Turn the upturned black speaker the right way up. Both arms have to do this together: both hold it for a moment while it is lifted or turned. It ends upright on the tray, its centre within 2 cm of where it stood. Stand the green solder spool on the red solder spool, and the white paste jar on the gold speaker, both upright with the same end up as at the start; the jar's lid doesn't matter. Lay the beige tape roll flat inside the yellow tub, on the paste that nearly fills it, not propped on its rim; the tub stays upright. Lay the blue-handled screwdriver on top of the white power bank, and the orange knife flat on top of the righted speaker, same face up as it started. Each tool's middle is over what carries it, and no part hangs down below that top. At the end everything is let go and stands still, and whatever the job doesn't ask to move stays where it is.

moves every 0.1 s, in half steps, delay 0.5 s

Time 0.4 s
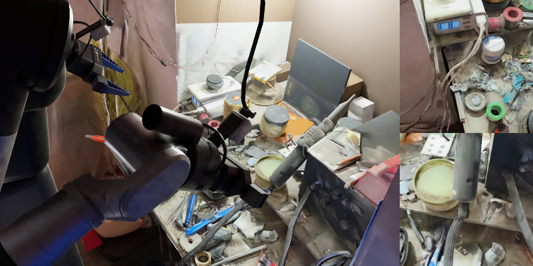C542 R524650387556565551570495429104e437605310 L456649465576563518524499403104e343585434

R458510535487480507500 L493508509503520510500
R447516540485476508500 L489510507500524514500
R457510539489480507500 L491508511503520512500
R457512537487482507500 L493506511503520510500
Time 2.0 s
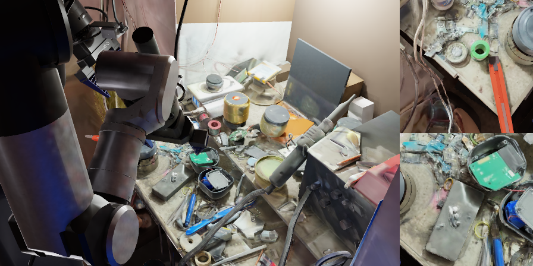C542 R487660417512591541598497478104e465613332 L450654469555582482469500405104e355564484

R475508521
R475510521e522490523
R473508521e529488524
R484508514
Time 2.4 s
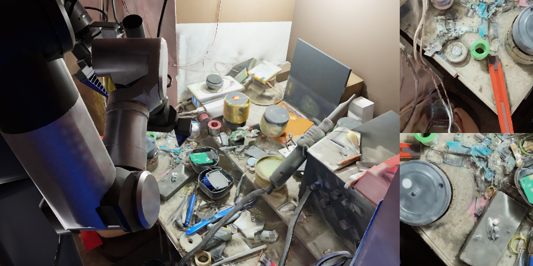C542 R475663426504594534600500491104e472611343 L450654469555582482469500405104e355564484

R484506514
R486504513e524488519
R489504509e536484518
R495504507
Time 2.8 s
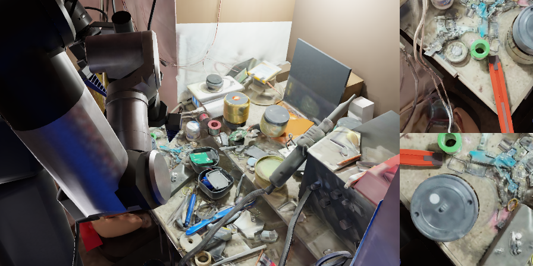C542 R470664430503594533600500492104e475610348 L450654469555582482469500405104e355564484

R493504507
R491502507e520488516
R491502507e528484517
R500502504
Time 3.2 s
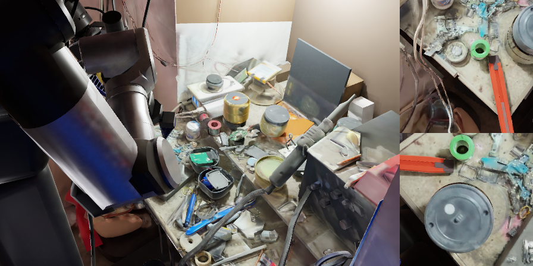C542 R467665433502594533600500492104e479608351 L450654469555582482469500405104e355564484

hold
hold
hold
hold
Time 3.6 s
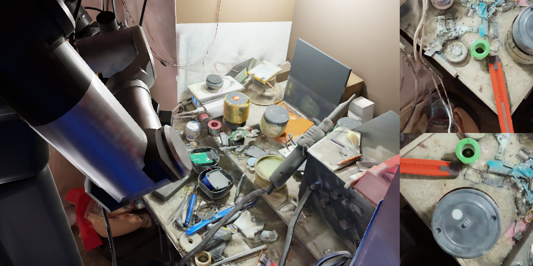C542 R466666434502594533600500492104e482606353 L450654469555582482469500405104e355564484

R500530502494500501500
R499560506490500501500
R500556504492500501500
R502548504e506492517
R503550508496500500500e508490519
R505552509 L502498496486496502500
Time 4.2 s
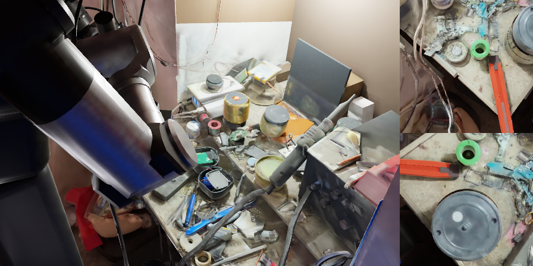C542 R466668434502595532600500493104e483605355 L450654469555582482469500405104e355564484

R501546512 L505496493470490502500
R501532508 L506498499468488502500
R502520504 L502500498468488502500
R500510502500498500460e515490508 L504498496466488502500
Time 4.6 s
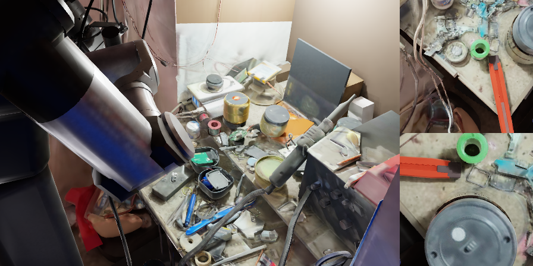C542 R466679436502596528600500493104e482605358 L450654469555582482469500405104e356563485

R500504500500498500460e521486509 L504498496465488504500
R506500501500500498460 L508496497466488502500
R500500500500500500460 L508494497466488502500
R500500500500500500460 L506496497466488502500
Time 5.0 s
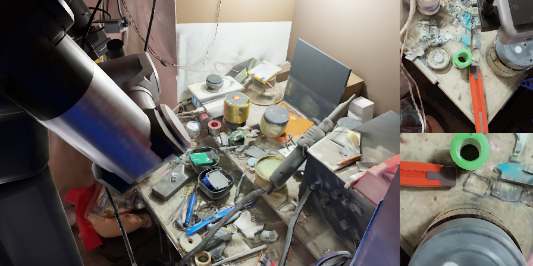C542 R466686438502596527600500493104e482604361 L451653466555576467476476406104e358562487

R500500500500500500460 L508494497466488502500
R500470500500500500460e524484505 L508496497468488502500
R500440500e536478506 L508496497468490502500
R501446506 L504498496480492502500
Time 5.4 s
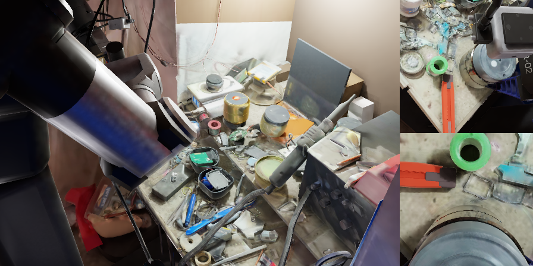C542 R466686438502596527600500493068e484603362 L451652464557567452484452414104e359568486

R503446506509500507490 L504498496480492502500
R512436501516504514490 L505494491470490502500
R512448503515504510490 L505498495478494501500
R508460503516504514490 L505500495478492501500
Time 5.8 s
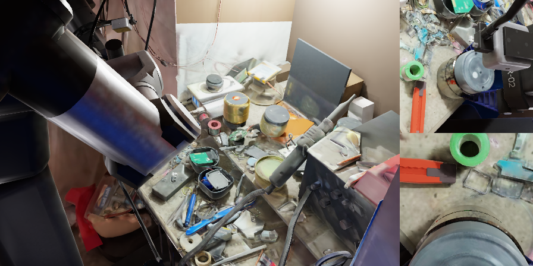C542 R466683437502596526600501492068e486602362 L453651463559557443491434425104e361574484

R512458503524506521490e534492435 L505496493470490502500e516540480
R524460501527508523490e533492421 L505498491463488504500e521544478
R520462502527508525490 L509494495464488502500
R520464500527508525490 L509494493464488502500
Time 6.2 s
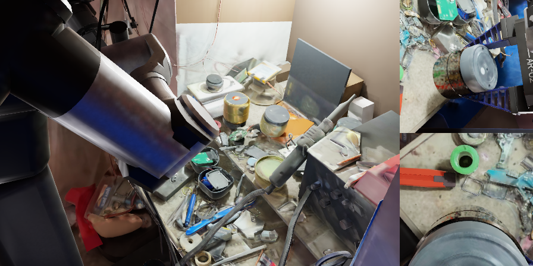C542 R468671437497594534599506492068e493599356 L454650462562546437496421438104e364581482

R522464503527508523490 L507496491464488502500
R522466501527508523490 L507496489464488502500
R522464501527508523490 L509496489465490504500
R524466499527508523490 L510496487465490504500
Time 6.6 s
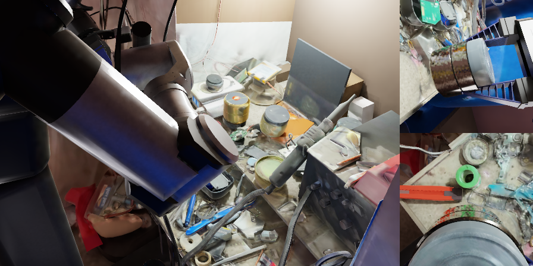C542 R471664438484585550596524490068e498598343 L455648461567531432501409459104e367588478

R526466501527508523490 L512494487464488502500
R528470499525510523490 L512496485463488504500
R528468499525510523490 L514496487463490504500
R528470499525510525490 L516494484464490502500
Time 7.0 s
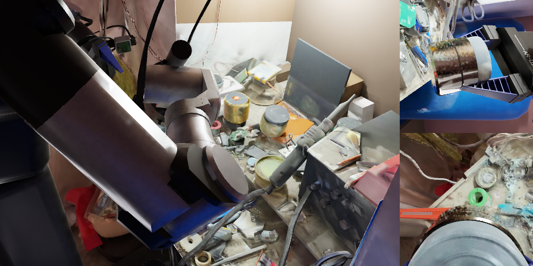C542 R475657438473570567590543492068e500596329 L456647459572515432505401484104e372594475

R530470500525510523490e458526479 L520494482464488502500
R528470499525510523490 L529490473464488502500
R526468499525508525490 L540488468466490502500
R518482500514506516490 L525492477480494502500
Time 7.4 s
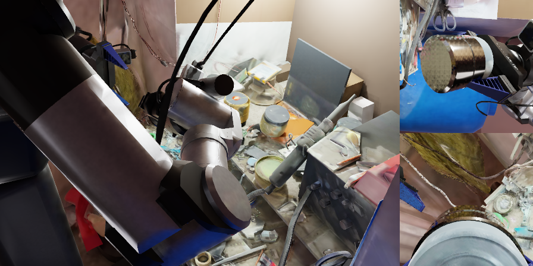C542 R479649438466549580581559499068e498595320 L459646456577499436508401511104e376599471

R514490500509506509490 L522494480494498499500
R508486501509502509490 L526494481
R508488501507502509490 L529490477
R508488501507502507490 L524492481
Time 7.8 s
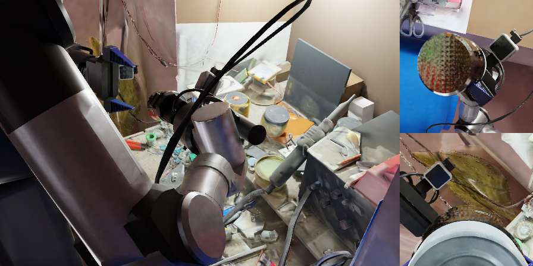C542 R484643438463527589570571507068e491599317 L465644452582485445507407536104e380604466

R504490500505502505490 L518494484
R504492500505502505490 L516496486
R502492500505500505490 L514494487
R502494500 L511494489
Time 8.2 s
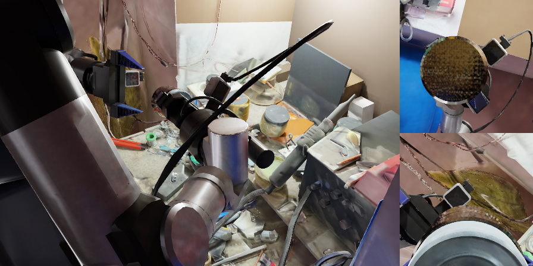C542 R486641437464521591566574509068e487602317 L469643449583484447507408539104e381606463

R504494500504502502490 L509496489
R502492502e481512506 L509498489
R502494500504500504490e481512508 L511496489
R504492502 L507496493
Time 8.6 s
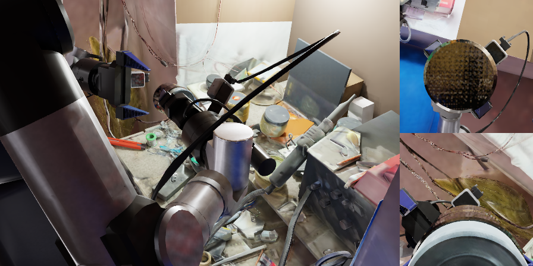C542 R486640437464516592564576512068e486603318 L473642447583484447507408539104e381606462

R504496500 L503496494e501506488
R500494502 L501498494e501506488
R500494502 L502496500
R500494502
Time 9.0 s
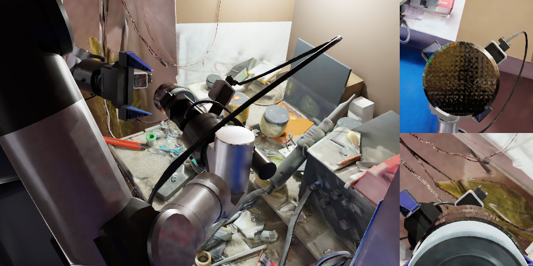C542 R487639437464514592562577513068e484604319 L475642445583484447507408539104e381607462

R500496502
hold
hold
hold
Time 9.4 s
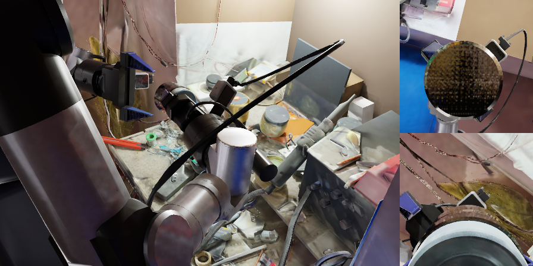C542 R487639437465513593562577513068e483605319 L475642445583484446507408539104e382607461

hold
L524494485
L546490469
L535488472
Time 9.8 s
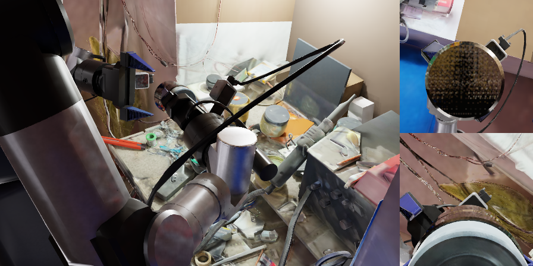C542 R487639437464513593562578513068e483605320 L475642445583483446507408539104e382607460

L529492479
L533494480
L524492481
L520494484
Re488506501 L520496484
Re488506501 L518494484
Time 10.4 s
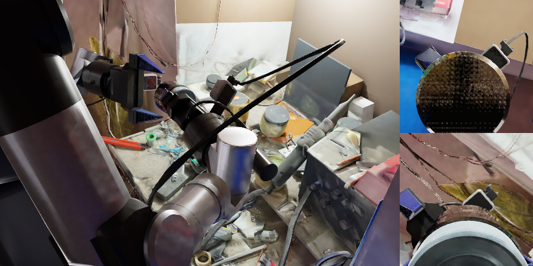C542 R487639437464513593562577513068e483605320 L482640441583484447507408539104e383608459

L513496489
L513496489
L509496493498502500460
L503498494498502500460
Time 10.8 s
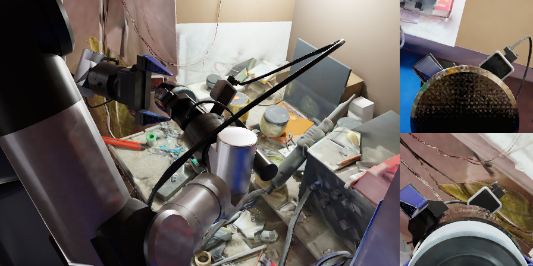C542 R487639438464513593562577513068e483605320 L487640438583484447507408539104e385609458

L500500498500500500460
L500500498500500500460
L500500498500500500460
L500500498500500500460
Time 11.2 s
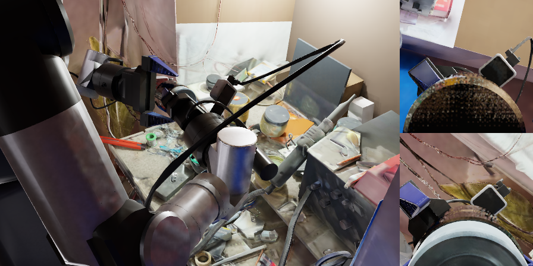C542 R487639438464513593562577513068e482605320 L489639436583483447507408539097e386610457

L500500498500500500460
R498496500504502502490 L498496500505502505490
R496494500509504507490 L498494500509502509490
R494494501513502510490 L494494499513504510490
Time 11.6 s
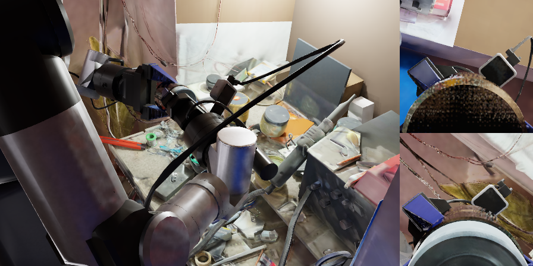C542 R487639438464513593562578513068e482605320 L490639436583483446507408539068e387610458

R494494499513502512490 L494494499513504512490
R494492501511502511490e467518522 L496492500511504511490
R494494499511502509490e465518524 L494494499511504509490e476484515
R494494499513502510490 L494494499513504510490
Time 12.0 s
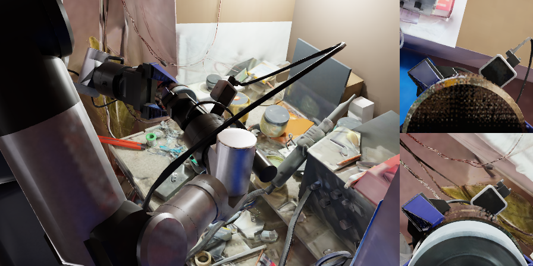C542 R487638438466509594560579514068e480606321 L490638436583488445510407536068e384608459

R494492501513502512490 L496492500513504510490
R496496502507502507490 L498494500507502507490
hold
hold
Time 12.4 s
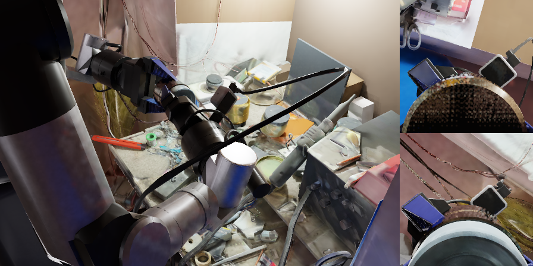C542 R487637438468499595554582520068e475609324 L489637436582499443518406528068e379605463

hold
hold
R498500500500498500525
R498500500500498500525
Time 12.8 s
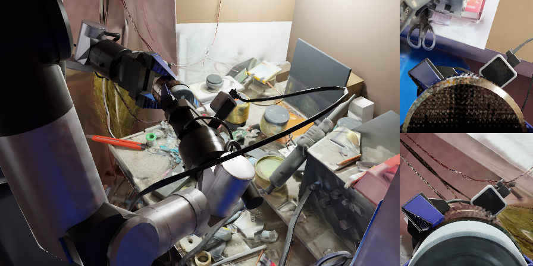C542 R486636438469492595551583524068e472610327 L488637436581506442523405522068e377603466

R498500500500500500521
hold
hold
hold
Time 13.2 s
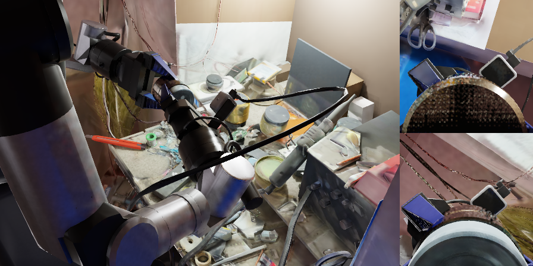C542 R486636438469492595550583524070e472610327 L488637436581506442523405522068e376602466

hold
R511502471
R521504444
R526508429
